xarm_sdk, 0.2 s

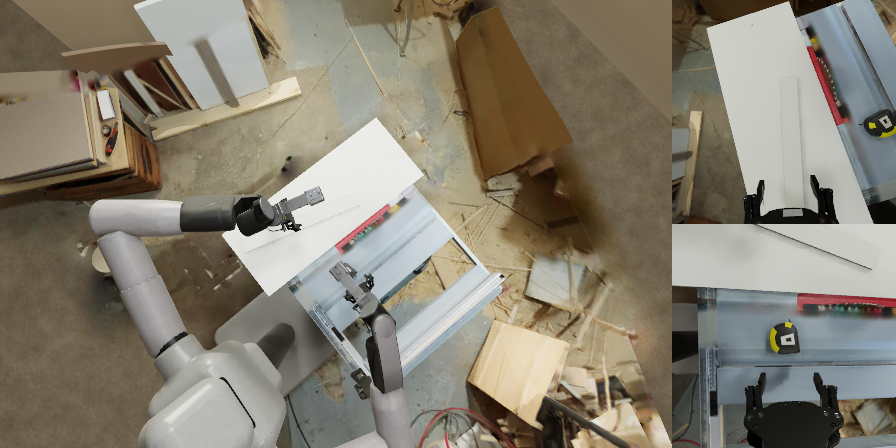R 436 5 96, 7 28 -96, 100 1 8, 70. L 417 310 146, 28 -1 -96, -27 -96 -7, 70. Camera 410 89 1201, 9 10 -99, 78 -63 0
right.set_servo_cartesian([435.6, 5.2, 96.1, 175.3, -16.1, 91.6])
right.set_gripper_position(850)
left.set_servo_cartesian([416.7, 309.8, 146.1, -175.8, -15.9, -16.9])
left.set_gripper_position(842)

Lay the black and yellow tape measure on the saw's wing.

right.set_servo_cartesian([435.7, 19.7, 92.9, 176.4, -14.1, 94.1])
left.set_servo_cartesian([416.6, 309.7, 146.1, -175.9, -15.9, -16.7])
left.set_gripper_position(850)
